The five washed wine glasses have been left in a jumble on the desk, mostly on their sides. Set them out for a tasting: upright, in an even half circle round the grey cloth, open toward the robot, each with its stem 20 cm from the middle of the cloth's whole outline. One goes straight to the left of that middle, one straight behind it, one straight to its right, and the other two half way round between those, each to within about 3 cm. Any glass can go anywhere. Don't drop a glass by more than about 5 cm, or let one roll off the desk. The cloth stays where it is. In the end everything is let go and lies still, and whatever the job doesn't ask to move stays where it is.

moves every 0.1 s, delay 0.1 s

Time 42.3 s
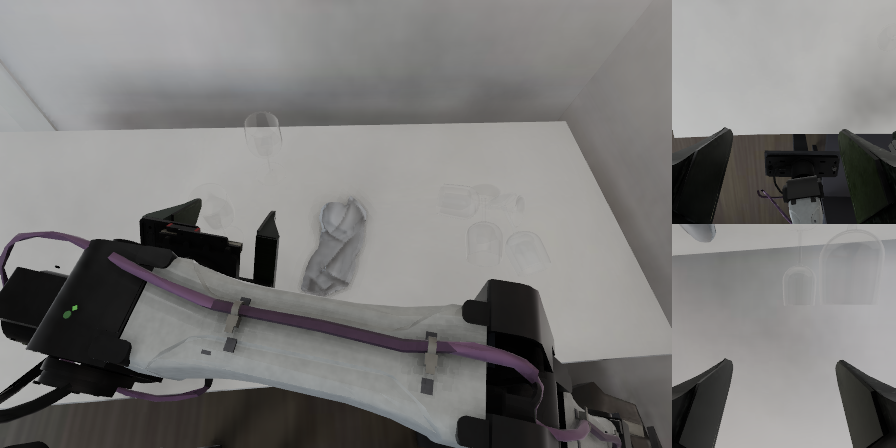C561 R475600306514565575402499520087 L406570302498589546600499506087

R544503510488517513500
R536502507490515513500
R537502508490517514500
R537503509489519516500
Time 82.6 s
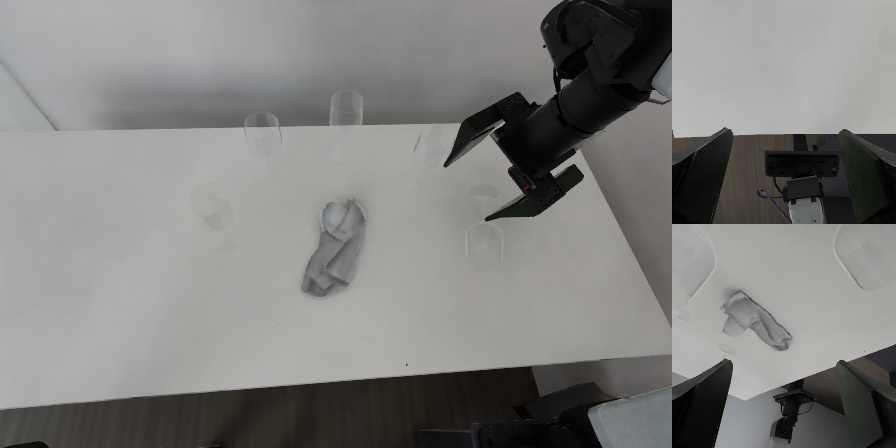C561 R551606320480597514558523422087 L406570302498589546600499506087

R523495499526481477500
R522494502527482477500
R522494503528483478500
R522492506529484478500
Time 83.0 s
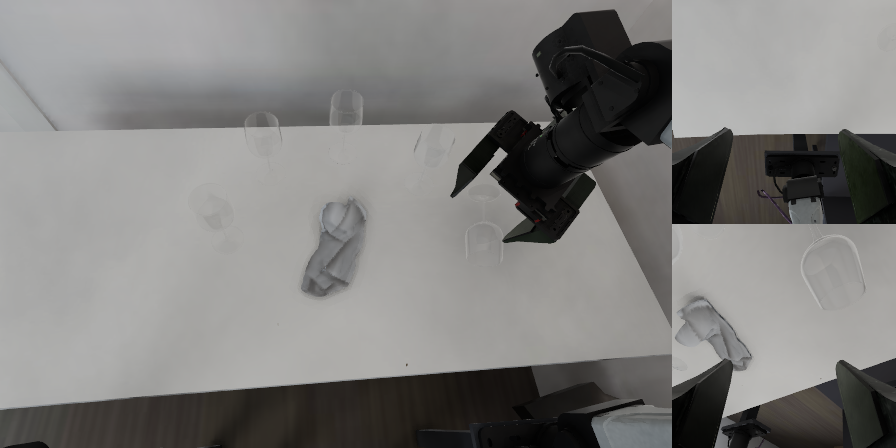C561 R555610313495597524575520437087 L406570302498589546600499506087

R522491508530485478500
R521489511530485478500
R521488513530485478500
R520487515530485479500
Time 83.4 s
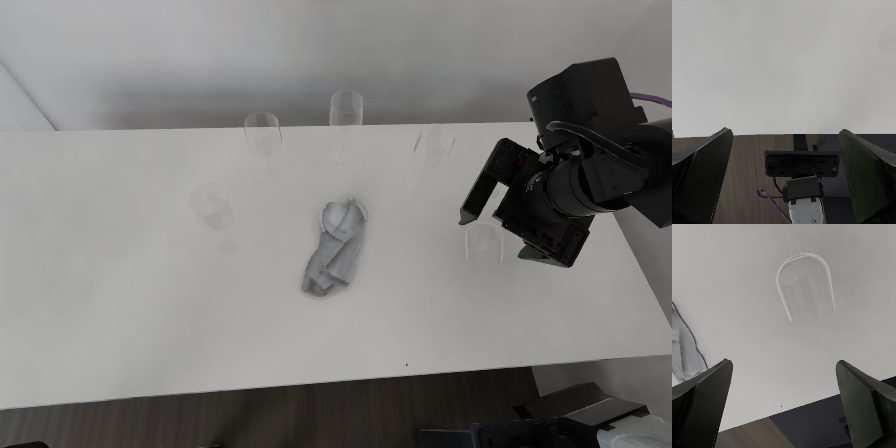C561 R559613308506591540588514454087 L406570302498589546600499506087

R519486516530486479500
R514487517526488483500
R509486517523491487500
R506485518520493491500
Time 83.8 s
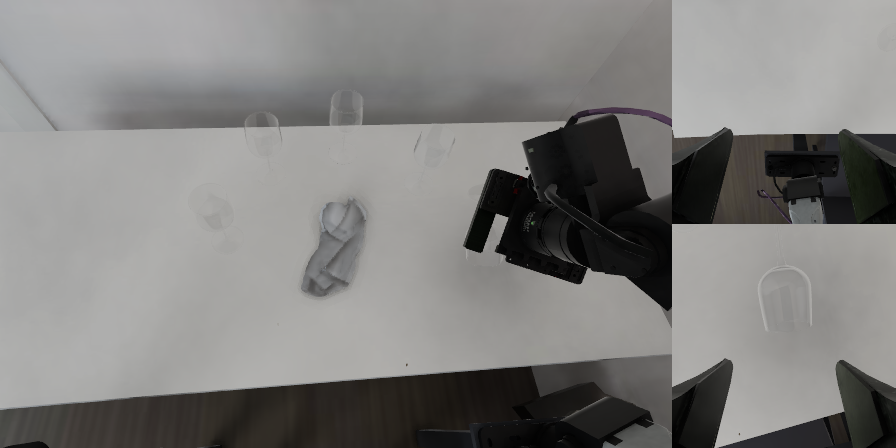C561 R563617305513583554595505470087 L406570302498589546600499506087

R504483517517496493500
R505483517516497494500
R505484516515497495500
R506486513514497495500
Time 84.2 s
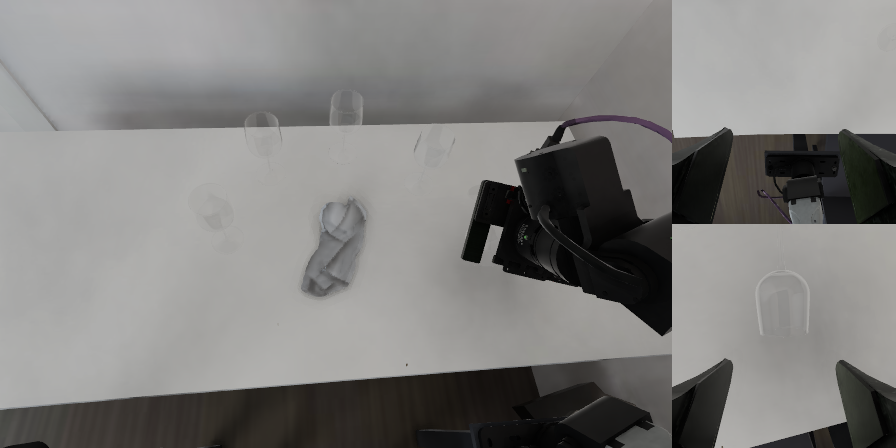C561 R563619305514579559597500476087 L406570302498589546600499506087

R504484513513498496500
R502483514513498497500
R502482515513499498500
R503482515512500498500
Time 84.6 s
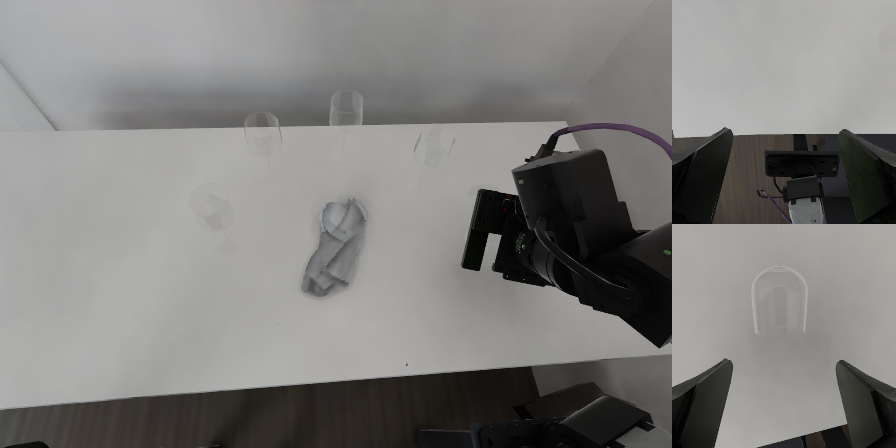C561 R563620304515579560598498479087 L406570302498589546600499506087

R503480516512500499500
R503480516512501499500
R503480516512501499500
R503480516512501499500
R503480516512501499500
R502480516512501499500
R503480516512501499500
R503480516512501499500
R502480516512501499500
R502480516512501499500
R502480516512501499500
R500500500500500500500
hold
hold
hold
hold
hold
R500500500
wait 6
R495495515505499502500
R490491529509497505500
R486487543514495507500
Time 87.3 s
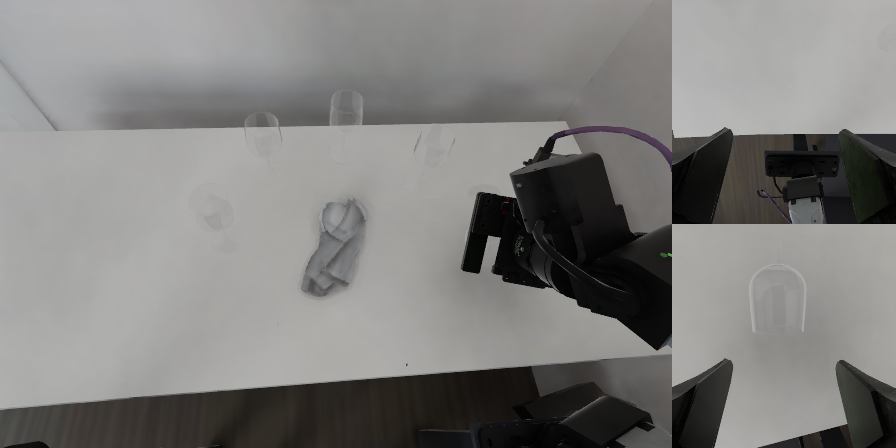C561 R563621304514579560598497480087 L406570302498589546600499506087

R487486541514495506500
R493499539513497505500
R499513535510499503500
R502517528507500502500
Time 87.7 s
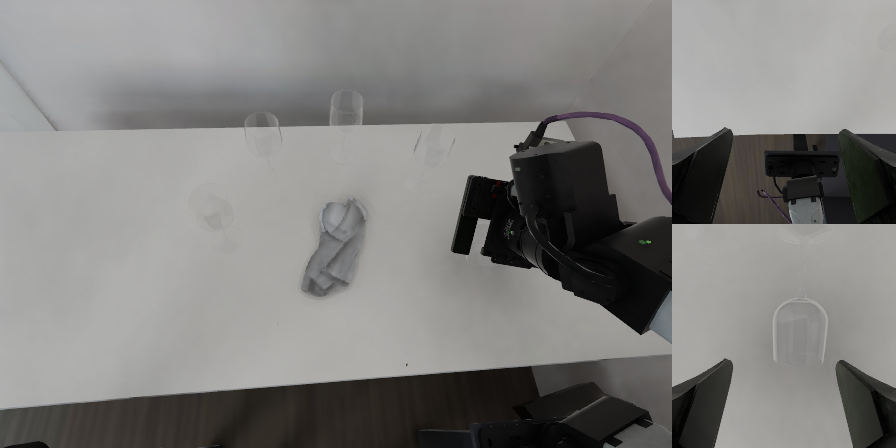C561 R561622313509575566599502484087 L406570302498589546600499506087

R503520522505500501500
R503519520505500501500
R506523512501501500500
R509524504498501498500
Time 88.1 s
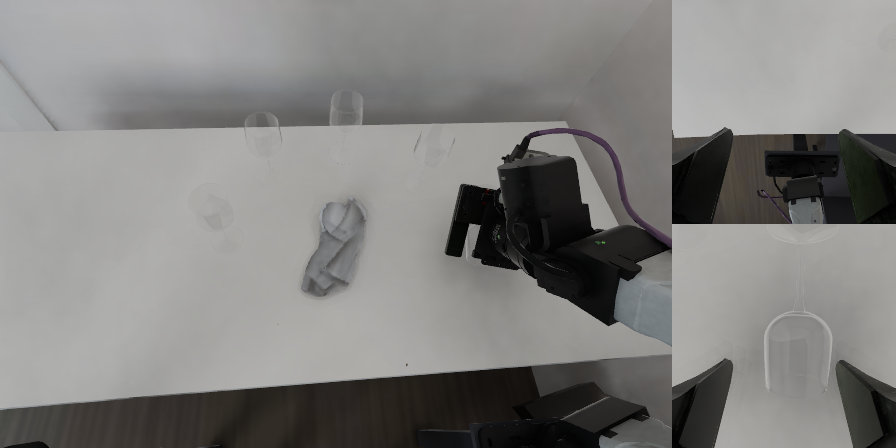C561 R562632315510576564599501483087 L406570302498589546600499506087

R506514505
R504507508502501500500
R502501511503501501500
R502498511503501501500
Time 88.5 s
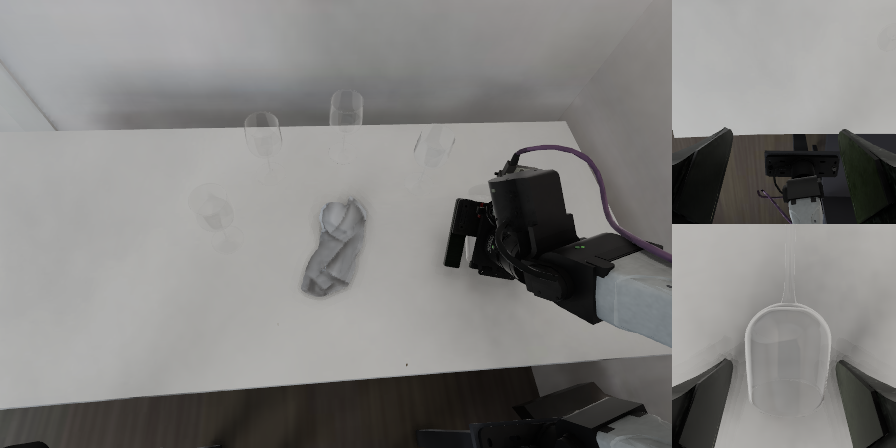C561 R564638313512579560598498482087 L406570302498589546600499506087

R502493511504501500484
R503489512505502500484
R503489512505502500460
R503489512505502500460
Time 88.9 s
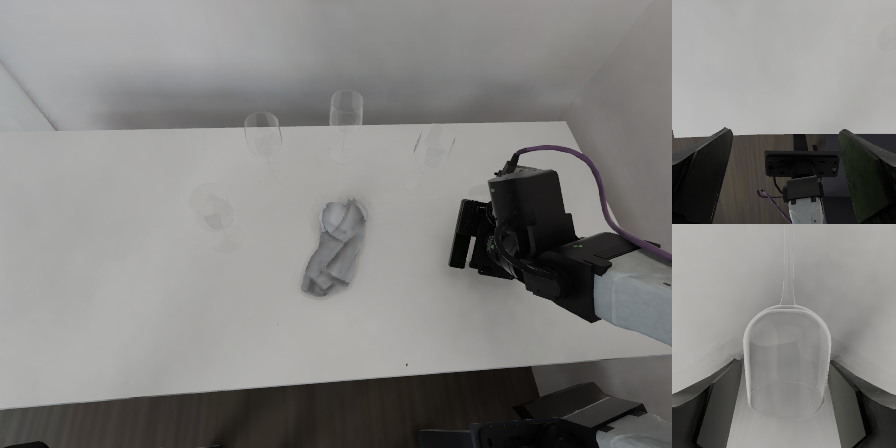C561 R564639313512579560598498482066 L406570302498589546600499506087

R502489512505502500460
R502489512505502500460
R502489512505502500460
R502489512505502500460
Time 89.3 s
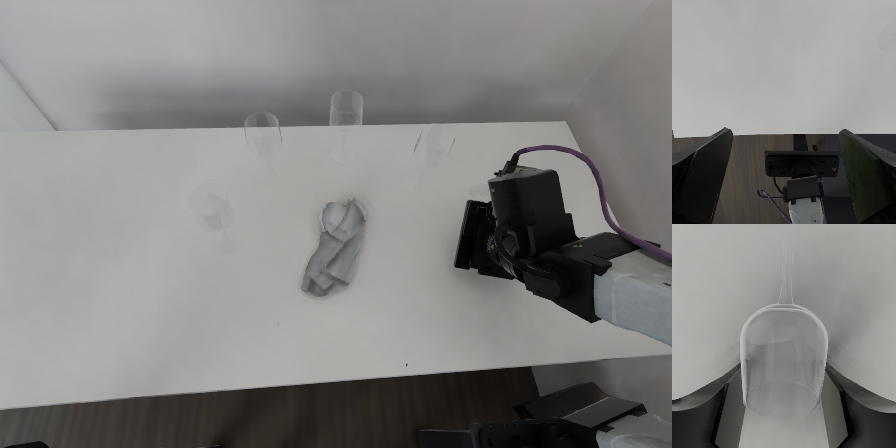C561 R564639313512579560598498482056 L406570302498589546600499506087

R504484507503502499490
R505479502500502499490
R506473498499501498490
R507470492497501498490
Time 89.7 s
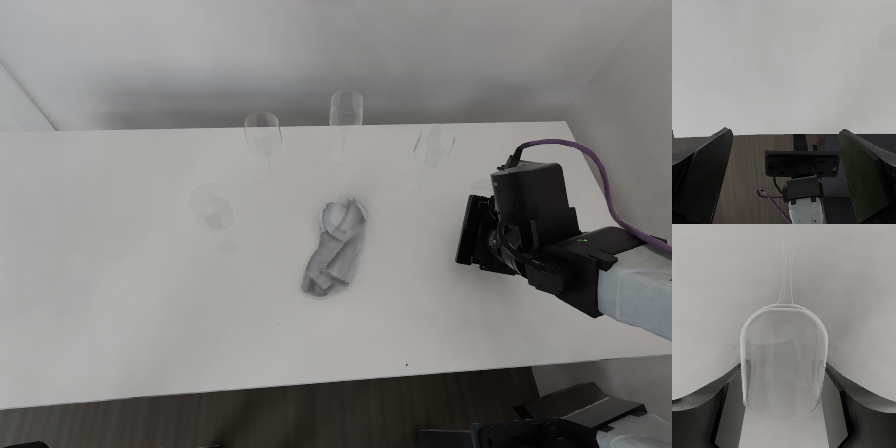C561 R564636314513579561598499481056 L406570302498589546600499506087

R505460496500501499490
R502451502502501500490
R501450506504500500490
R501454505504500500490
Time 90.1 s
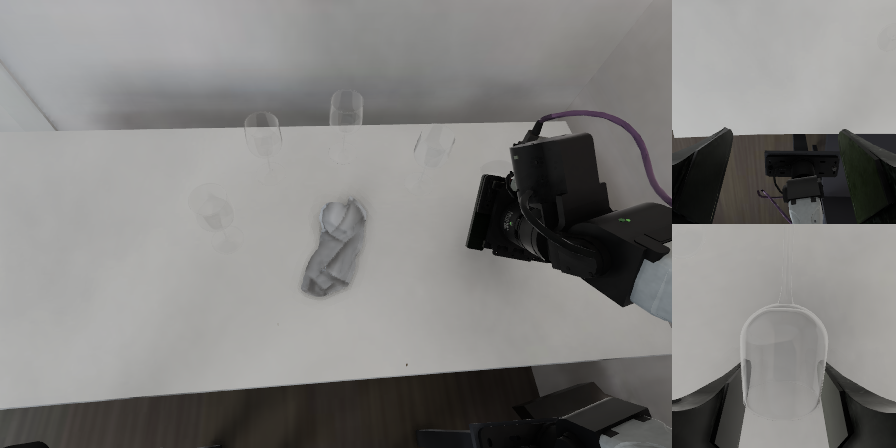C561 R564623316512577563598500481056 L406570302498589546600499506087

R503473499
R504487496
R504495495
R504496497
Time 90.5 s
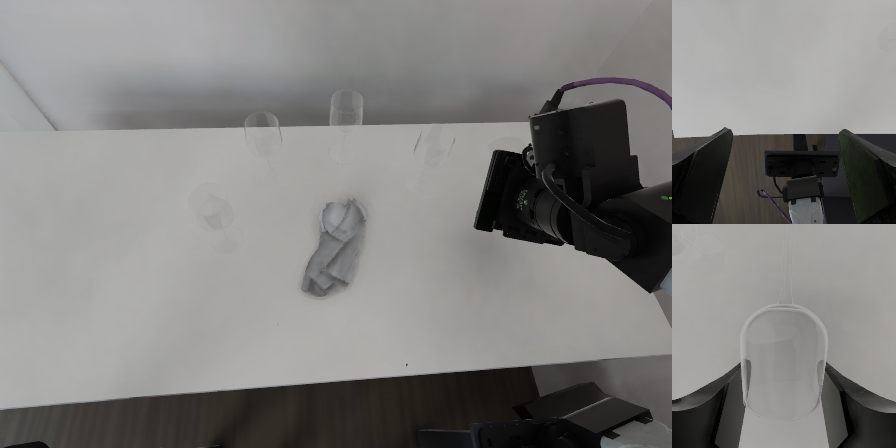C561 R564615317512576564598501481056 L406570302498589546600499506087

R503494499
R503493500
R502493501
R502493501
R502493501
R502493501
R502493501
R502493501
R502493501
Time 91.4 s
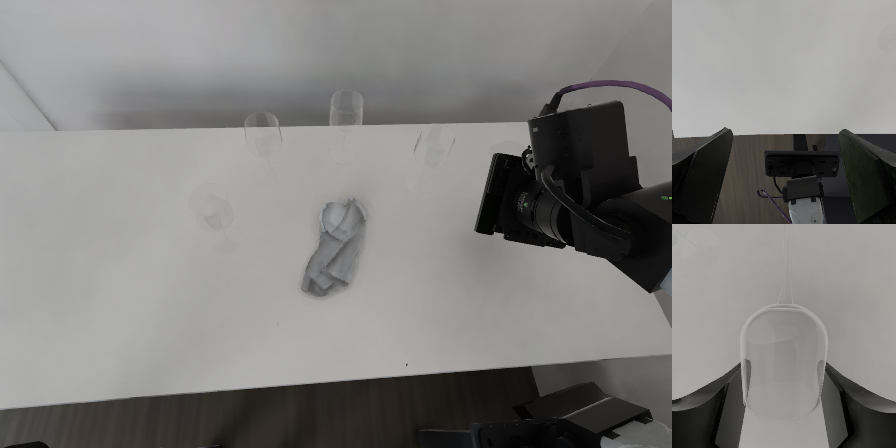C561 R564616316512577563598500481056 L406570302498589546600499506087

R502493502
R502496501
R502498501
R502499500
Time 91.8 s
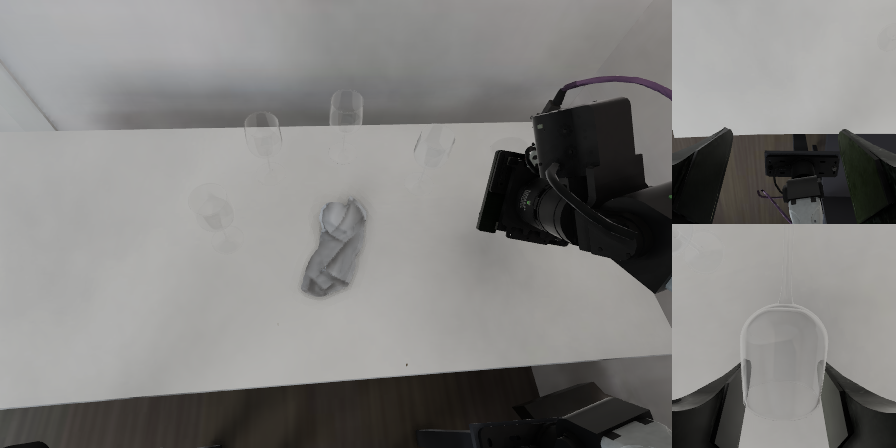C561 R564614317512576564598500481056 L406570302498589546600499506087

R501499500
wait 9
R497507496495502504490
R494514492489504507490
R491513490486506512490
R487513489484507516490
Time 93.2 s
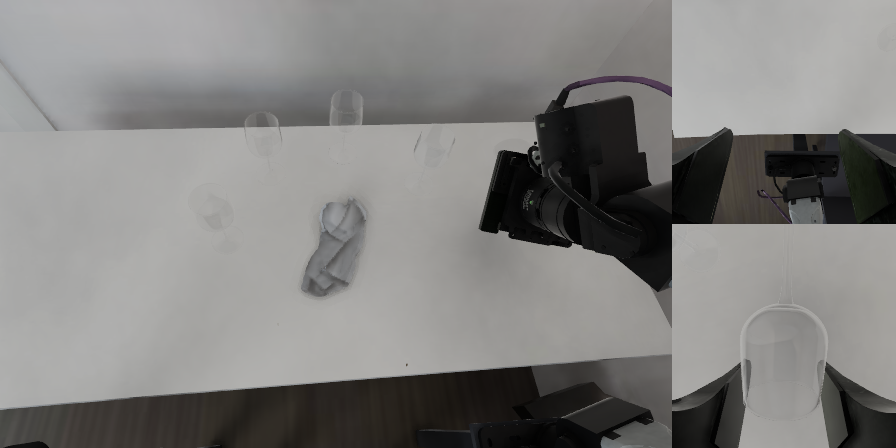C561 R565614316513578562598501479056 L406570302498589546600499506087

R485510487483509519490
R483508486482510521490
R482506486481512523490
R482506486480513524490
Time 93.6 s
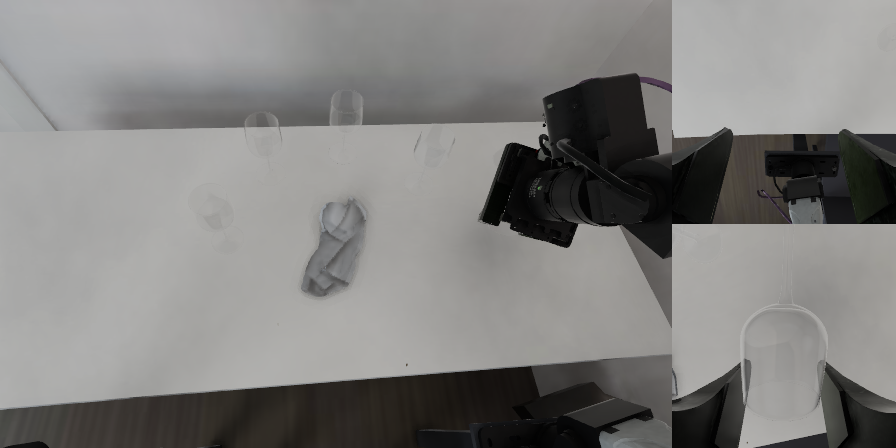C561 R563614315506585552595512470056 L406570302498589546600499506087

R482505487479513524490
R481504487479513524490
R481503488479514524490
R480502487479514525490
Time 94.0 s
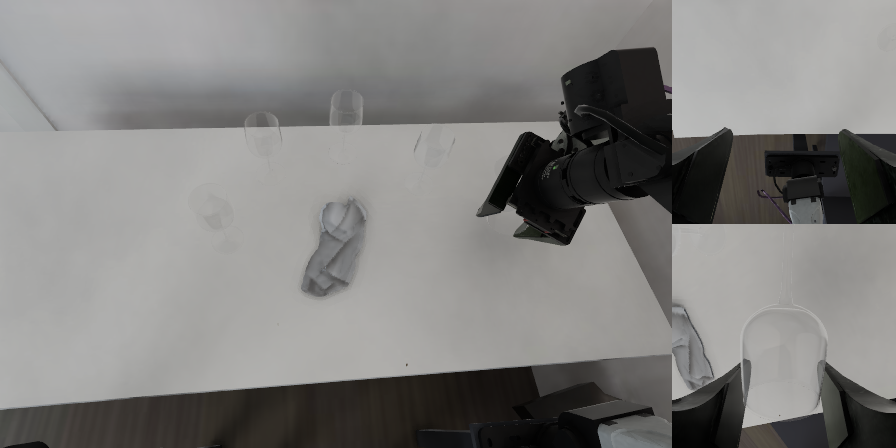C561 R562612314496591541587523456056 L406570302498589546600499506087

R481502487479515525490
R481501487479515525490
R480500488478515525490
R480499489478515524490
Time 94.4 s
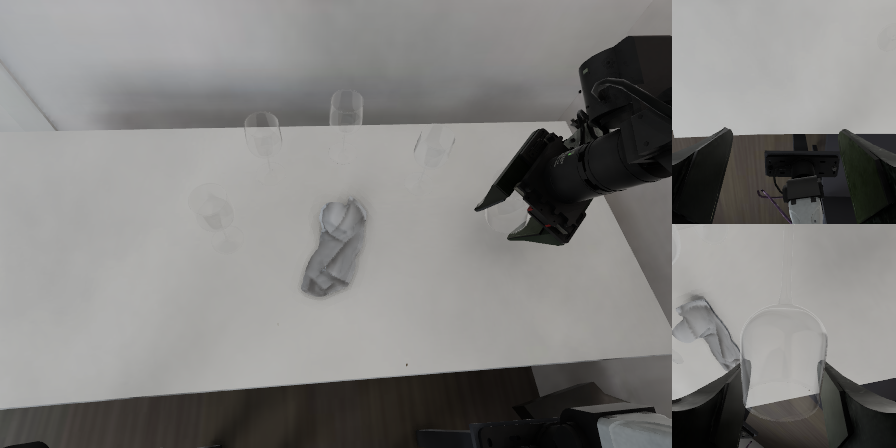C561 R560611313484594531574532441056 L406570302498589546600499506087

R480498489478515524490
R481498488478516525490
R481497488478516525490
R481496489477517525490
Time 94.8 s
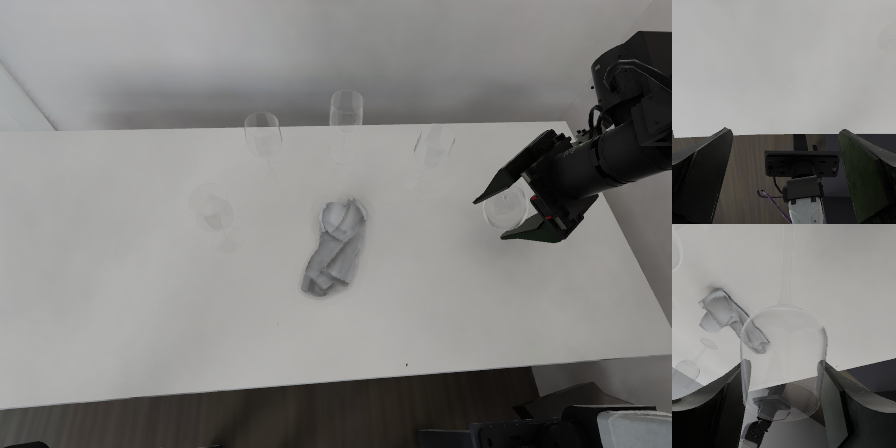C561 R558610313472593522559535427056 L406570302498589546600499506087

R480495490477516525490
R481494490477517526490
R481495488476517526490
R481496487474517527490
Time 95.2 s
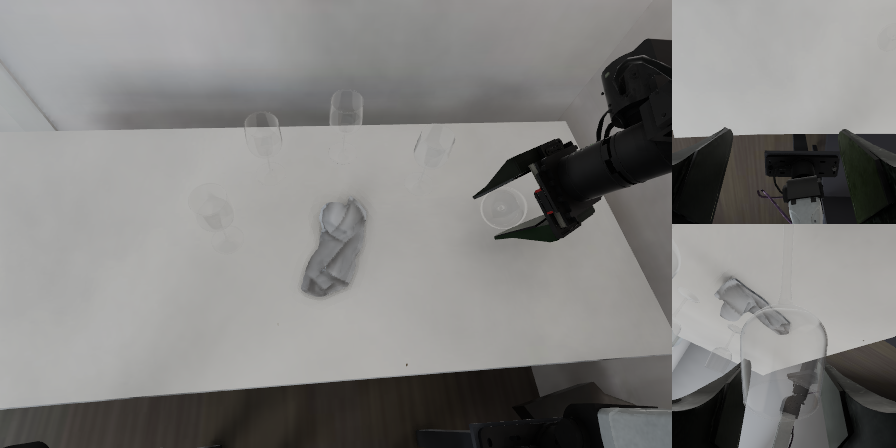C561 R556608313459590516541534415056 L406570302498589546600499506087

R480498486473517527490
R481499485471517527490
R481498484471517527490
R481497484471517528490
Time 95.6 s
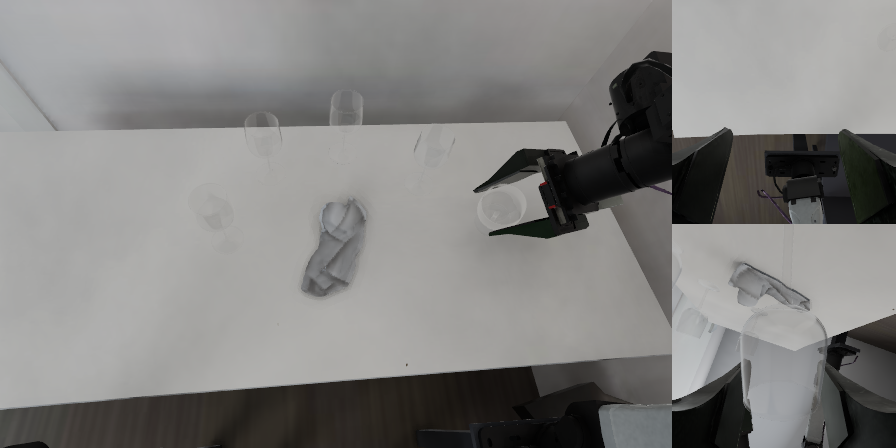C561 R554607312446583512523528407056 L406570302498589546600499506087

R482496486471517528490
R482495488471517529490
R485498494475516527490
R487502499479515526490
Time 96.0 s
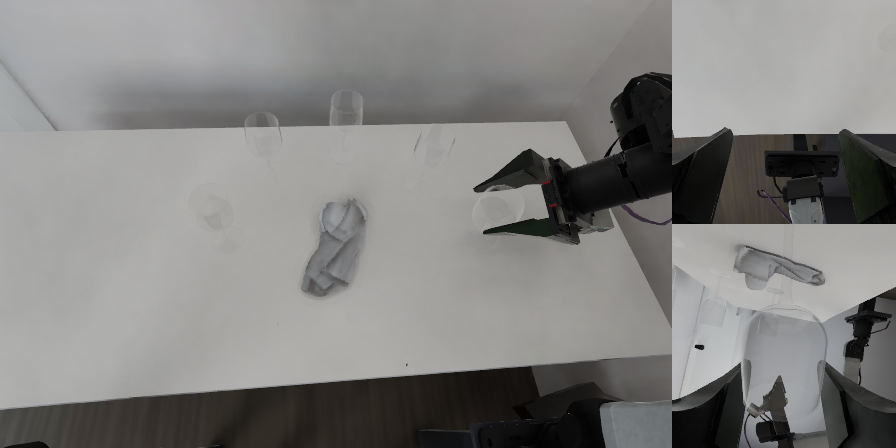C561 R553606311434575509506517402056 L406570302498589546600499506087

R489515497482512521490
R491525496485508517490
R492526495488506513490
R492524495489505512490
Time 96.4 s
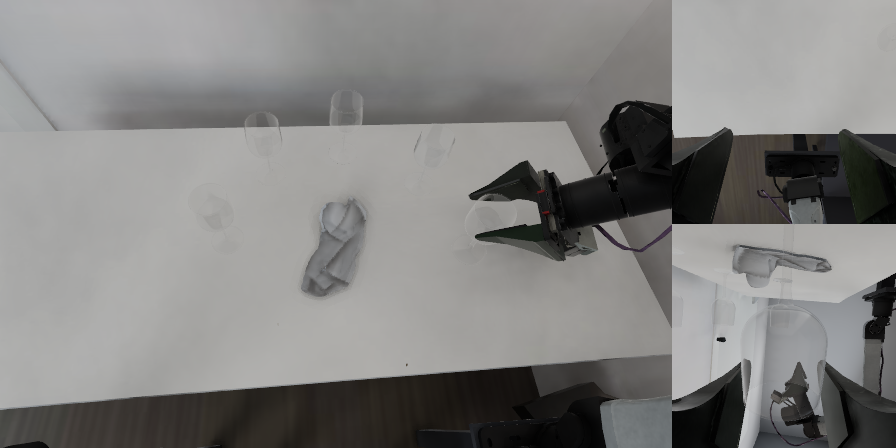C561 R552611311428568508496507400056 L406570302498589546600499506087

R492520494490504512490
R492518492489504512490
R492515491488504512490
R492515490488503510490
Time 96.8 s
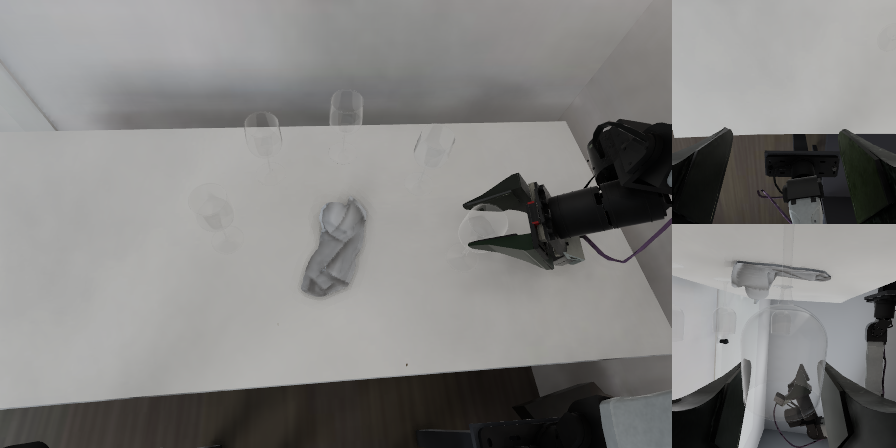C561 R551615311426567508495506400056 L406570302498589546600499506087

R493510494493501507490
R495504497497500505490
R496504496497500504490
R496504496497500505490
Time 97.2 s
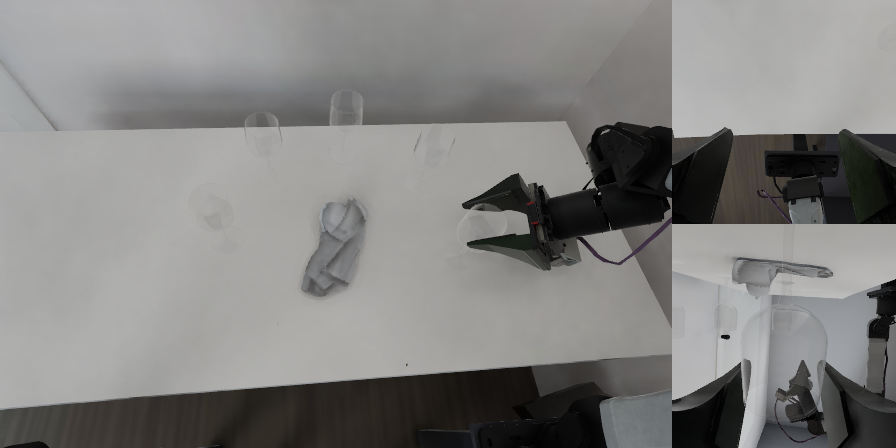C561 R551615311424565508494506400056 L406570302498589546600499506087

R496505496497500505490
R496505496497500505490
R496504496497500504490
R496504496497500504490
R496505496497500505490
R496505496497500505490
R496504496497500505490
R496504496497500504490
R496505496497500504490
R496504496497500505490
R496504496497500505490
R495504496497500505532
R496504496497500504532
R496504496496500505529
R495504494495500505500
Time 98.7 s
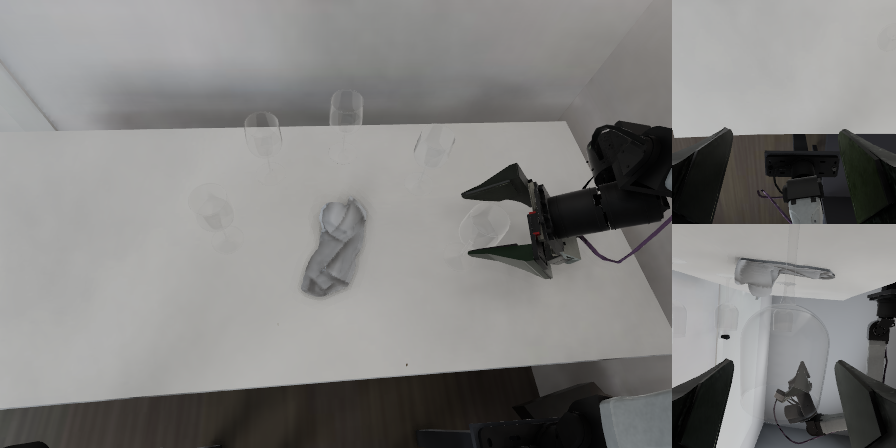C561 R551616312425565509494508400086 L406570302498589546600499506087

R495503494495500505500
R495503494494501505500
R494503493494501506500
R495496486490500506500
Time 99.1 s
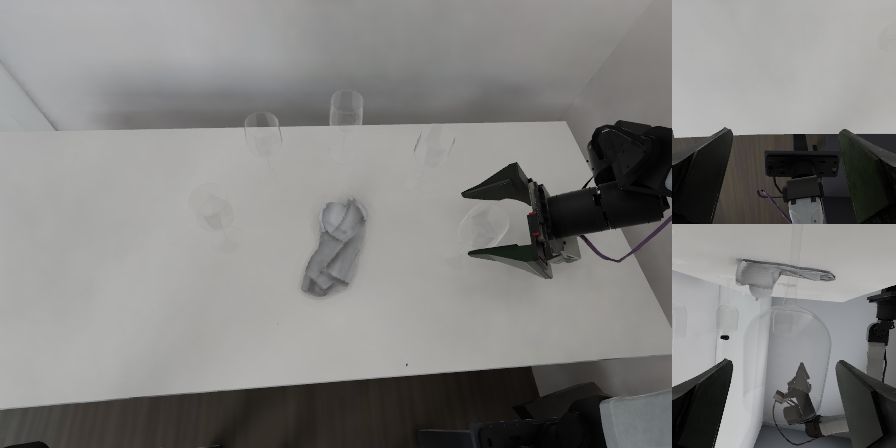C561 R551616312425566510494509401087 L406570302498589546600499506087

R496488478487499506500
R499481475485498506500
R502474474485499506500
R506468480489500505500
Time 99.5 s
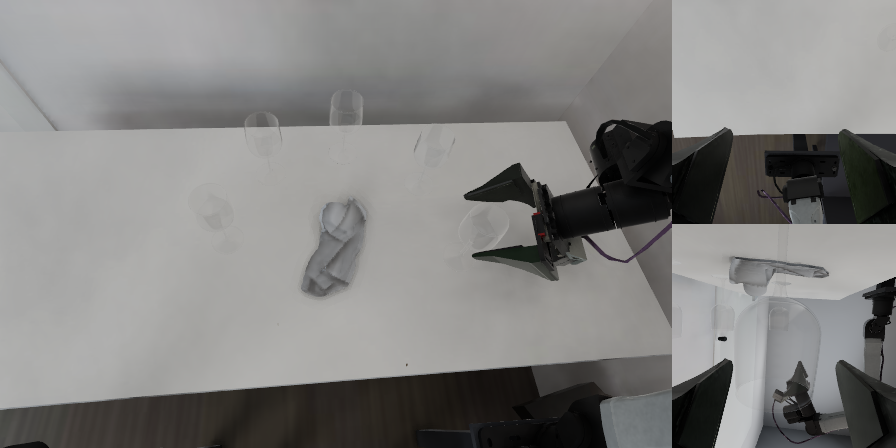C561 R552614310425566507496505400087 L406570302498589546600499506087

R508465484491500505500
R509465488493501506500
R508466490494501506500
R504474488492501507500
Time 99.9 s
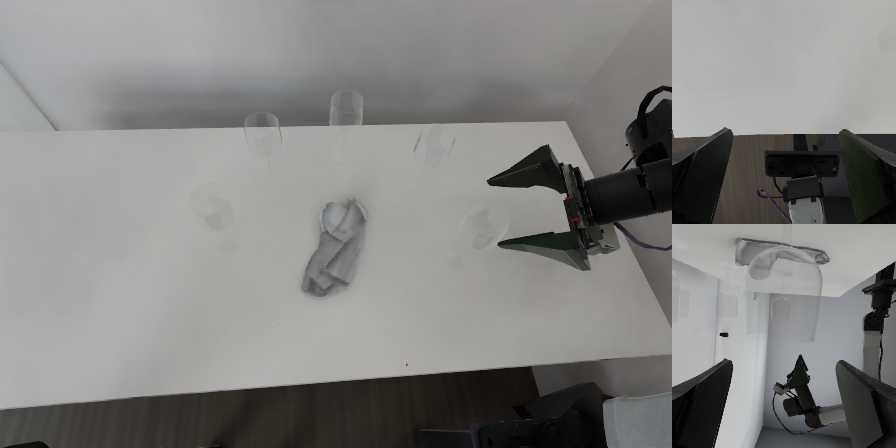C561 R557604310427567508495507400087 L406570302498589546600499506087

R501479489492501507500
R497487490493501507500
R496493493495501506500
R495495493495501506500
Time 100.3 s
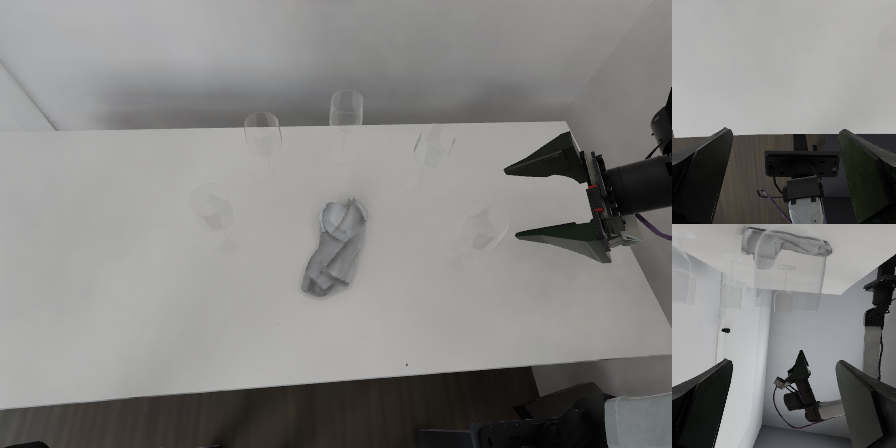C561 R560600311427568509495508400087 L406570302498589546600499506087

R495495493494501506500
R495495493494501506500
R495495493494501506500
R495495493494501506500
R494495493494501506500
R495495494495501506500
R495495495495501506500
R495496496496501506500
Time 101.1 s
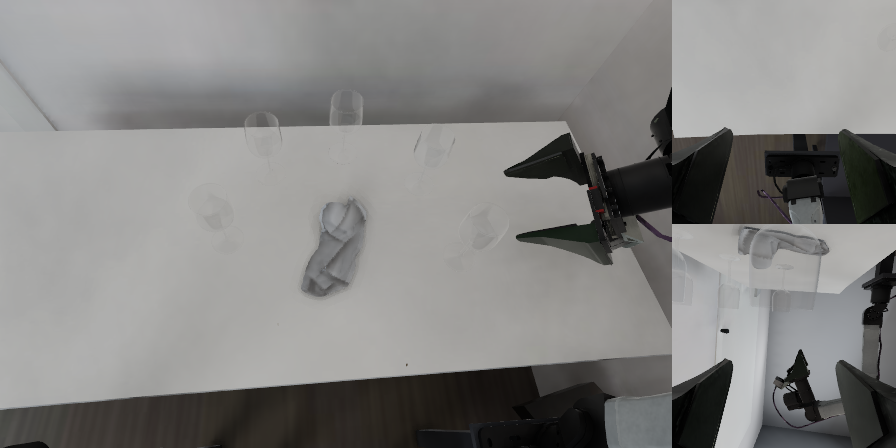C561 R560600310427568508495507400087 L406570302498589546600499506087

R495496497496501505500
R496496497497501505500
R496496497496501505500
R495496497496501505500
R495496497497501505500
R496496498497501505500
R496496498497501505500
R496496498497501505500
R496496498497501505500
R496496498497501505500
R496497498497501505500
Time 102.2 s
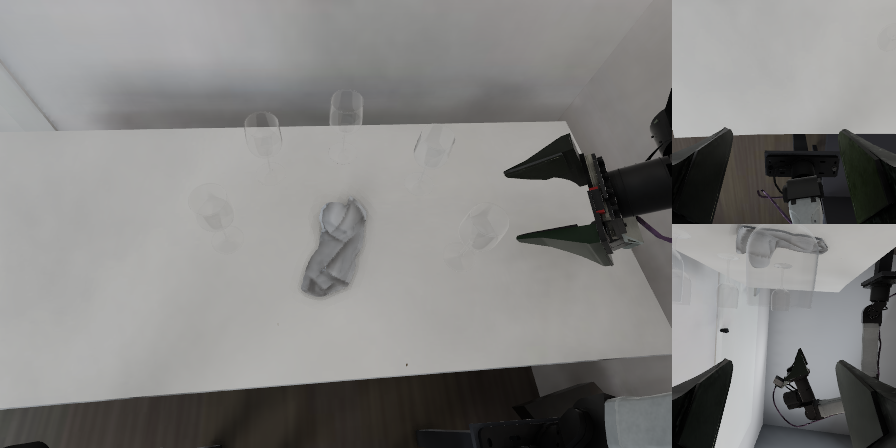C561 R560599309426567508495506400087 L406570302498589546600499506087

R497498498497501504500
R498499499498501503500
hold
hold
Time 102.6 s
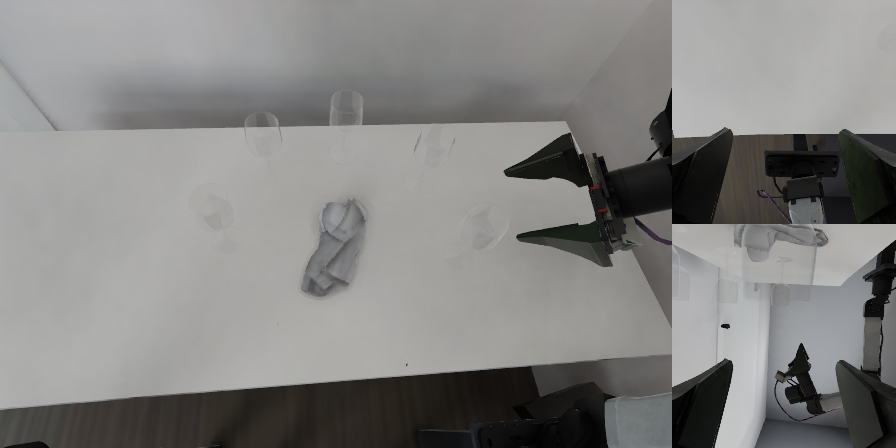C561 R559598309425565507495505400087 L406570302498589546600499506087

R499501499
R499502499
R499502499
R499502499
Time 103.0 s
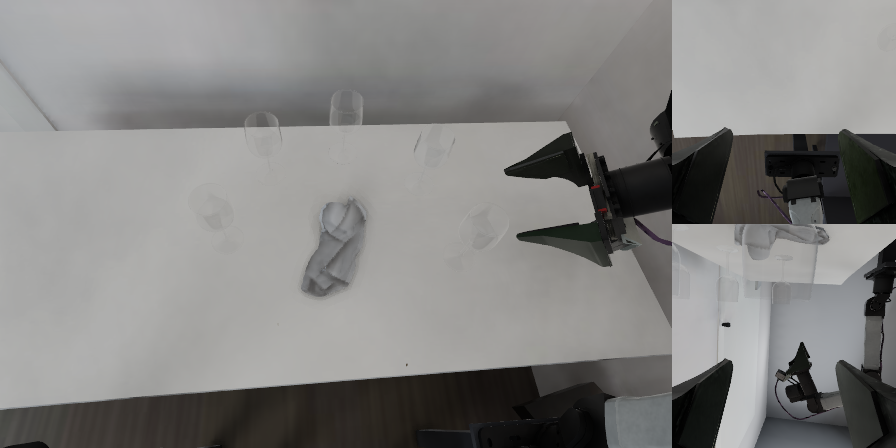C561 R559598309424565508494505400087 L406570302498589546600499506087

R499502499
R499502499
R499503499
R499503499
R499503499
R499503499
R499503499
R499503499
R499503499
R500502499
R500502499
hold
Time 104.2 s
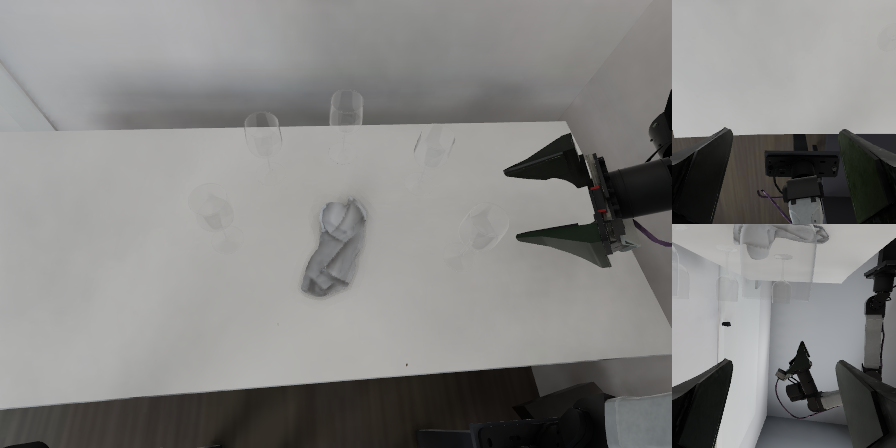C561 R559598309424564508494505400087 L406570302498589546600499506087

hold
hold
hold
hold
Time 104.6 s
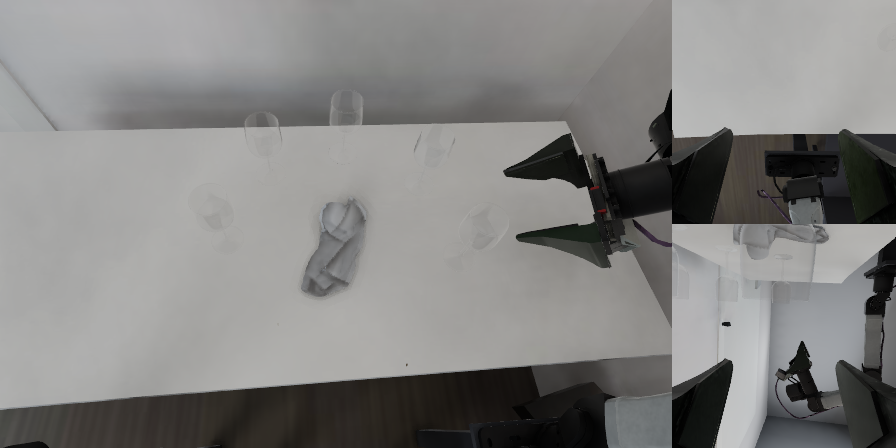C561 R559598309424564507494505400087 L406570302498589546600499506087

done
